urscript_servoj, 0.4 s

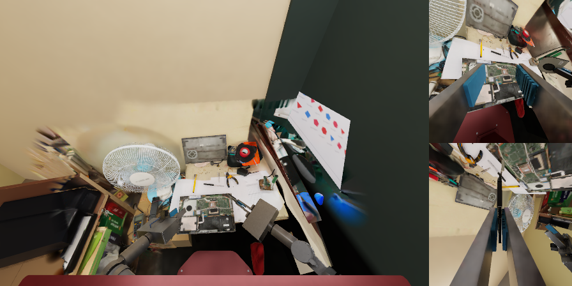R joints 90 -87 58 77 61 -11 -79, 361 -120 194, 70 62 -35, -71 65 -28, 5. L joints -51 -94 122 -114 16 23 -27, 318 166 204, 74 -43 -51, -17 -86 48, 43. Torso joints 333. Base. Camera 58 -1 906, 71 0 -70, 0 -100 0
servoj([1.5715, -1.5247, 1.0202, 1.3353, 1.0671, -0.1965, -1.3861]) # right
rq_move(237) # right
servoj([-0.8849, -1.6357, 2.1260, -1.9958, 0.2802, 0.3940, -0.4640]) # left
rq_move(108) # left
set_torso([0.333])
set_base([0.000, 0.000, 0.0000])

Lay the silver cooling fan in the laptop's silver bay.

servoj([1.6591, -1.5636, 1.0582, 1.2492, 1.6647, -0.3811, -1.4749]) # right
rq_move(255) # right
servoj([-0.8083, -1.6027, 2.1251, -2.0203, 0.1379, 0.2261, -0.5503]) # left
rq_move(115) # left
